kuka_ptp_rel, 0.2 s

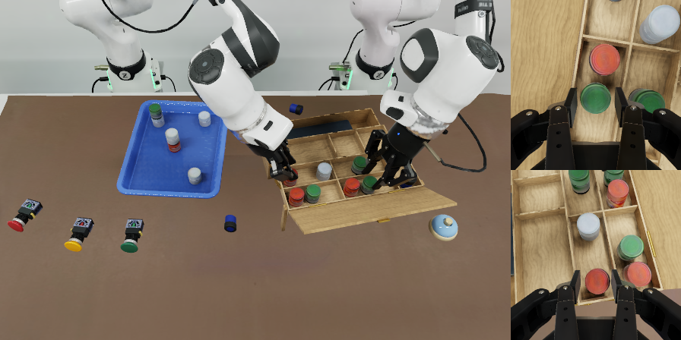R joints 22 20 16 -105 28 140 -72, 522 79 136, -1 50 -86, 100 2 0, 41. L joints -3 -1 -11 -127 -25 134 76, 549 261 135, 12 -33 -94, -94 -34 0, 42. Camera 1050 -25 873, -58 2 -81, 2 100 1

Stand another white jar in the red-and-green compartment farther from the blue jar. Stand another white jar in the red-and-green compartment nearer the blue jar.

R: PTP_REL {A1 -1.15, A2 -4.55, A3 -0.11, A4 -2.84, A5 0.30, A6 -2.61, A7 -0.85}
R: GRIP(52.7)
L: PTP_REL {A1 -1.09, A2 -3.88, A3 -2.70, A4 -1.92, A5 -0.04, A6 -0.97, A7 -3.74}
L: GRIP(52.7)
